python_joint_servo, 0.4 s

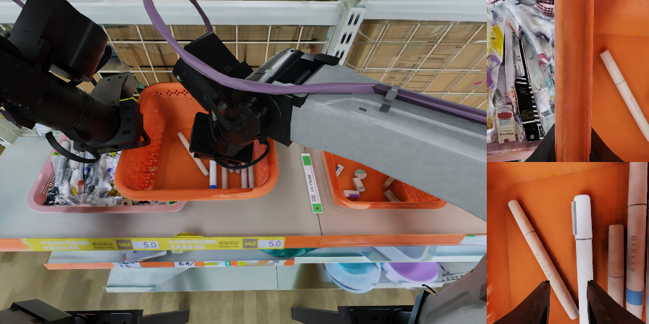R joints 51 109 100 -51 1 54, 302 59 195, 33 37 -87, 1 -92 -39, 26. L joints -21 83 79 -63 3 -25, 308 187 221, 36 -19 -91, 3 -98 22, 13. Camera 53 4 553, 53 -2 -85, -1 -100 1
right.servo_j([0.889, 1.901, 1.743, -0.893, 0.012, 0.940])
right.gripper.move(0.026)
left.servo_j([-0.362, 1.441, 1.381, -1.094, 0.054, -0.438])
left.gripper.move(0.013)

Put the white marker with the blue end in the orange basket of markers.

right.servo_j([0.867, 1.915, 2.064, -1.201, -0.002, 0.910])
right.gripper.move(0.027)
left.gripper.move(0.000)
